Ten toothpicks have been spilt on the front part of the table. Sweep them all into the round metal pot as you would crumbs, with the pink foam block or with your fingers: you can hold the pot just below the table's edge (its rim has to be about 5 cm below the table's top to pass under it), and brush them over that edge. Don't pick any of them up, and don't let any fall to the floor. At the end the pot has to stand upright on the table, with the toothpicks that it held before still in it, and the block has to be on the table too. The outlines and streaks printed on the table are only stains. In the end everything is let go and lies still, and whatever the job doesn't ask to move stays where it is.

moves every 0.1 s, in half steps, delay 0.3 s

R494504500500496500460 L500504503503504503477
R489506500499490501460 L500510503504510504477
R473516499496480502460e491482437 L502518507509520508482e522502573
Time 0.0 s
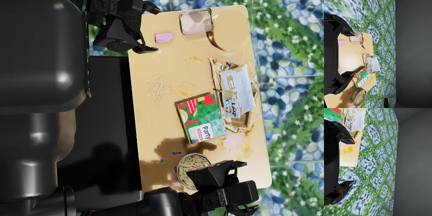C580 R561785245579559519524500403105e436748217 L500781350583555493493498400105e373723358

R463522498494472500460e488472420 L500530511513528512495e533504591
R453532494492466503465 L503534517517532514500
R449534496492462503476 L503534514517532516500
R449532496492462503489 L503534514517532516500
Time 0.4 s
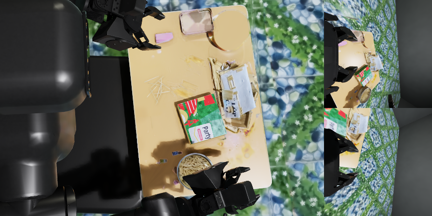C580 R558785246577559527533499406060e435746210 L500784350579559486482501402083e376723366

R447534495492464503500 L503534514516534515500
R447534495492464503500 L500536514516534515500
R447534495492462503500 L502536516517534516500
R449534493492462503500 L502536513517534516500
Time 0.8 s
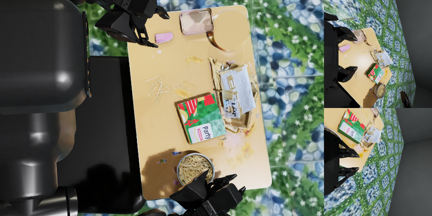C580 R549791245567561543557495418031e433739196 L500791353567570476458509410082e385724382

R449532493492464503500 L503536514516534515500
R450532494492464503500 L500538514516534515500
R449532496492462503500 L500538514517534516500
R450532494492462503500 L499538513517534516500
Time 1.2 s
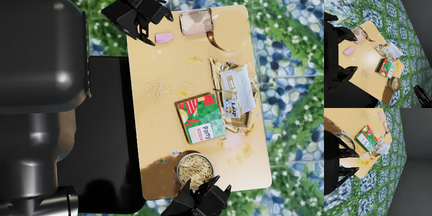C580 R539796245552564556578492437031e434733186 L500799356552580470436513425082e398722396

R453530494493464502500 L500536514517534516500
R453530494493464502500 L500538514517532516500
R453530494493464502500 L502536516516532515500
R455528496493464502500 L500536514516534518500
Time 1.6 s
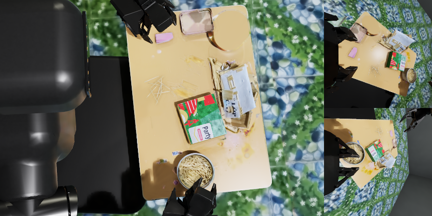C580 R529802245534568565592491461031e437728180 L500806358534589470417513445082e412720405

R453528494493462502500 L501536517517534516500
R457526496493464502500 L503536514516532515500
R462524494493468502500 L500536514516530515500
R473516497494478500500 L502524510510522510500
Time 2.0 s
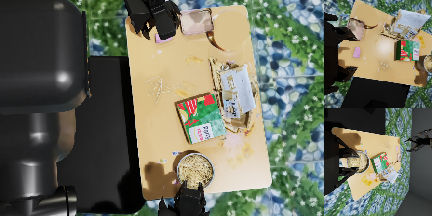C580 R518807244515571569599490488031e441726178 L500813361516595475405507468082e425720407

R483512498497486500500 L500516506506514505500
R492506500500492500500 L500508503504506504500
hold
hold
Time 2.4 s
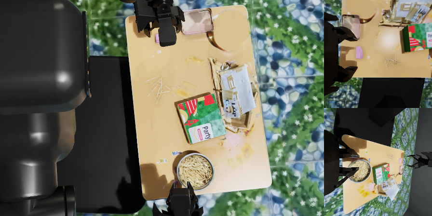C580 R512811244502574567599491508031e445725178 L500819364503598482401501487082e432722406

hold
hold
hold
hold
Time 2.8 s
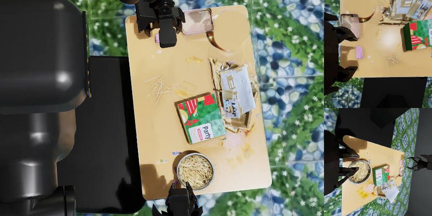C580 R511812243500574567599491510031e445726178 L500820364502599483401500489082e434723405

R500508506 L500508503
R499514513 L502516504
R498528528 L504532504
R500540538 L506542505499498499500
R500542538 L503544506
R500540533 L502542507
R501536520 L502534504
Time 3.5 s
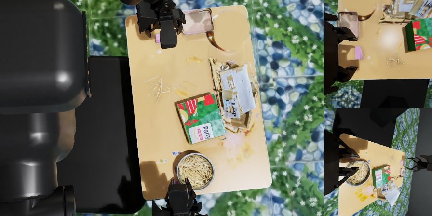C580 R511816247500574567599491510031e446729181 L500824364502598483401500488082e434725404

R499530513 L502526504
R503520506500502500486 L501516501500498500465
R502514504500502500486 L500510500500498500465
R501506501500500500484 L500504500501500499474
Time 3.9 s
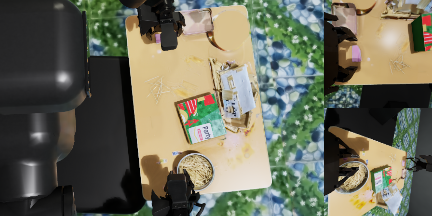C580 R510824253500574567599491510031e448734187 L501832365502598482401500488082e435728401

R501502501500500500491 L501502499501500499492
R503500500500500500492
hold
R500500500500500500490
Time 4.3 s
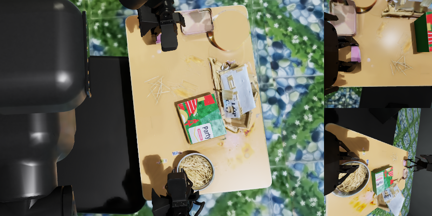C580 R510826253500574567599491510015e449735189 L501834365502599483401500487050e435729400

R500500500500500500493
R500490500500500500494 L500492500
R500480500500500500494 L500486500
R501458499500500500494 L499474501
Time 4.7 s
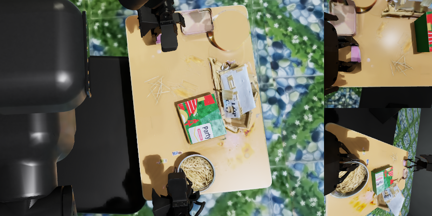C580 R510826253500574567599491510007e449735189 L501834365502599483401500487050e435729400

R501444499 L497464500
R501450499 L500468500
R500466500 L500478500
R499484499 L497490500
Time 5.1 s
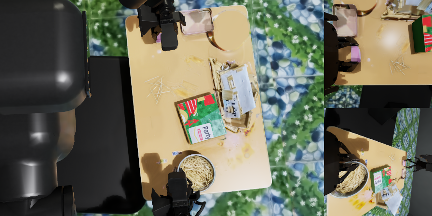C580 R510821254499574567599492510007e447733186 L501830365503599483401500487050e435728401

R500492500 L497498500
L496500502
L496500502
hold
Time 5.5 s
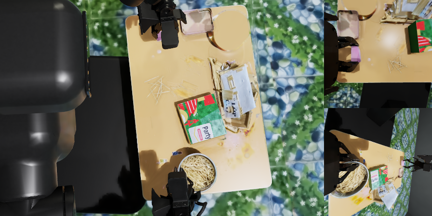C580 R510815254500574567599491510007e446731183 L501826365503599483401501487050e434726403

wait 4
R486500506 L501500496497496500500
R474502514 L501500490496490499500
R440502529 L505500477493480496500
R416502542 L506500464491474495500
R394504551 L509500459490468493500
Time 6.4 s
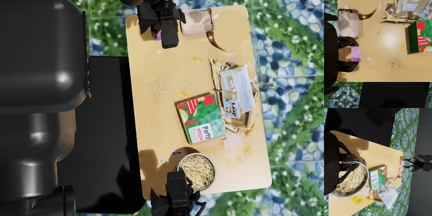C580 R509815254500574567599491510007e444730182 L501826365503598482401500485050e434726403

R389504554 L510500457487466493500
R386504555 L509500456487466493500
R387502556 L509500459488464492500
R387502556 L507500457487464493500
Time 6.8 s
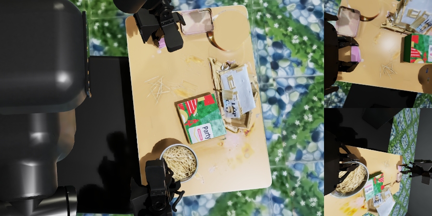C580 R494815262501574567599490509007e436728181 L502826358511597477406502465050e430730399

R387500559 L507500460489464495500
R387500559 L510500460490464493500
R387498559 L509500459487464493500
R393502559 L506500464489464495500
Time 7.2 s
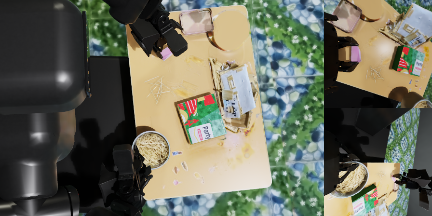C580 R473816272501575567599490510007e426727182 L504827350522594473419502442050e424737390

R397506560 L506500473493464496500
R421524566 L505500477496464496500
R443542570 L504500481497462497500
R471560572 L502500483499462499500
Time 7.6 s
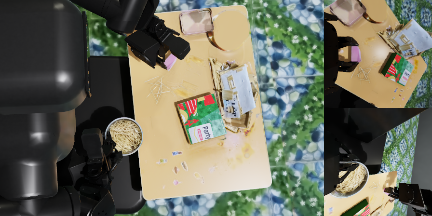C580 R453817283501574567599490510007e417727186 L506827342533591474437501422050e417743378

R487570575 L504500484500462500500
R494574579 L504500487499462501500
R494572579 L504500487499462501500
R494572579 L502500489500462500500e492504438
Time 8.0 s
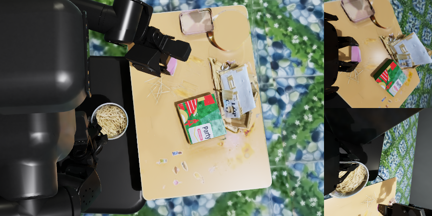C580 R443827296500574567599492510007e414734197 L506827338540590483460500408050e412747363

R494572577 L501500487500462500500e493500444
R501564569 L501502490500464503500
R510554562 L501504487499466504500
R530532547 L498510493499476516500
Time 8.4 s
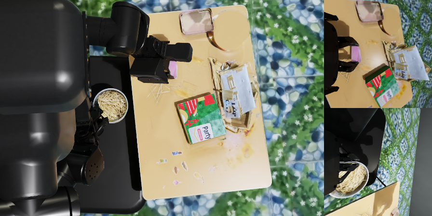C580 R441842311500574567599492509007e418743214 L507827336543590495487500401050e411748349

R544514535 L501510499498486523500
R552504527e550512517 L510508501498494526500
R553500522e551510510 L506512503498498528500
R541500514 L507508504499498521500
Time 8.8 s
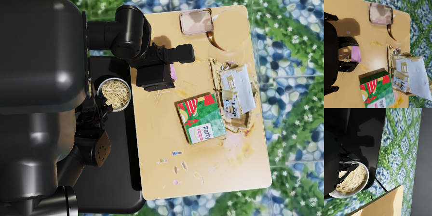C580 R444851322499574567599492510007e426748227 L506828333536593502508500400050e414749343

R527500509 L507506504500500514500
R509498508 L504504501499500507500
R503498506
R499500504
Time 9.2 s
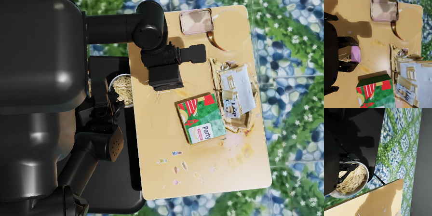C580 R453852325500574567599492510007e433750230 L506830333519598502510500400050e426751345

R499500504
R499498504
R500496506
R499498504
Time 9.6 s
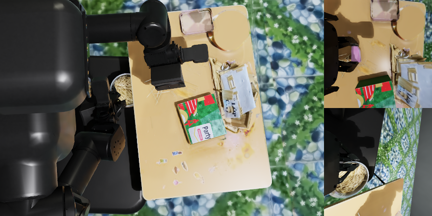C580 R454852325500574567599492510007e434750230 L507830334517598501510500401050e429751345

R500498503
hold
hold
hold
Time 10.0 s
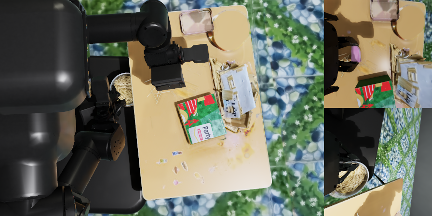C580 R454851326500574567599491510007e434750231 L507830334517598501510500401050e429751345

hold
L499504499
L497510497
L491516497
L484522496e491500533
L470518497e479498537
L456514500
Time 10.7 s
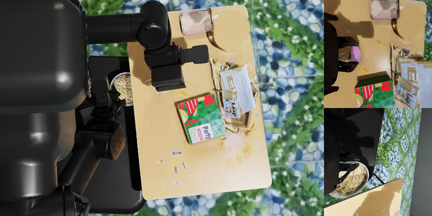C580 R454851326500574567599491510007e434750231 L507831333518598501510499401050e428751346

L449506493
L443502493
L439502495e452490534
L439502495e452488543
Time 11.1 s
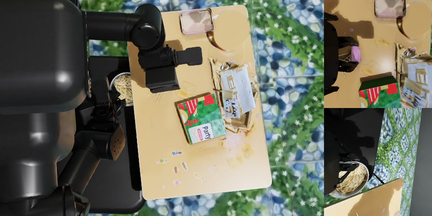C580 R454851326500574567599491510007e434750231 L502834332518598501510499401050e424751351

L442504498
L446502493
L450502494
L455502496e471486531
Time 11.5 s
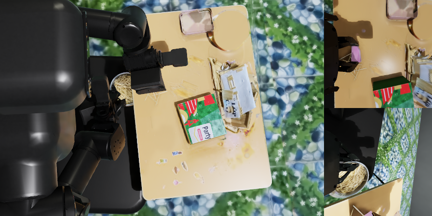C580 R454851326500574567599491510007e434750231 L491834331518598502511500401050e415749355

L457502496e477486536
L459502497
L462502494
L463502495
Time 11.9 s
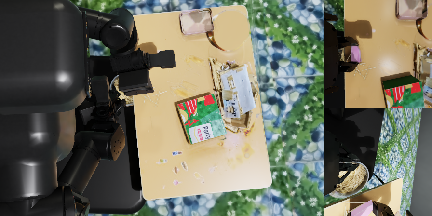C580 R454851326500574567599491510007e434750231 L482834330518598501511499401050e408747359

L472500498
L479500496e494492521
L489502498e501496520
L494502500
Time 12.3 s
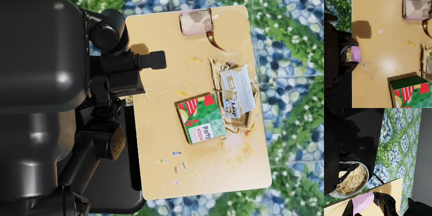C580 R454851326500574567599491510007e434750231 L476834330518598502511500401050e403744362

hold
hold
hold
hold
